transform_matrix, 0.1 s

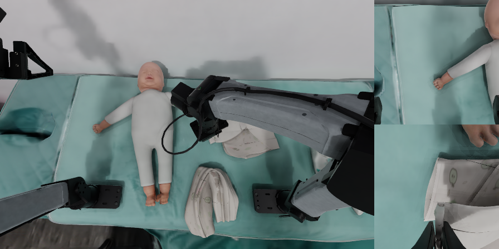R 219 -78 56, 4 -19 -98, 46 -87 19, 8. L 271 364 302, 43 -1 -90, -1 -100 1, 98. Camera 48 -3 560, 37 2 -93, 2 -100 -1
right matrix: 0.885 0.463 0.045 0.219 0.463 -0.867 -0.186 -0.078 -0.047 0.186 -0.981 0.056; gripper: 0.008
left matrix: 0.903 -0.009 0.430 0.271 -0.005 -1.000 -0.009 0.364 0.430 0.006 -0.903 0.302; gripper: 0.098

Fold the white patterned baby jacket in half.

right matrix: 0.880 0.472 0.063 0.219 0.474 -0.859 -0.192 -0.077 -0.036 0.199 -0.979 0.056; gripper: 0.000
left matrix: 0.902 -0.009 0.431 0.271 -0.005 -1.000 -0.009 0.364 0.431 0.006 -0.902 0.303
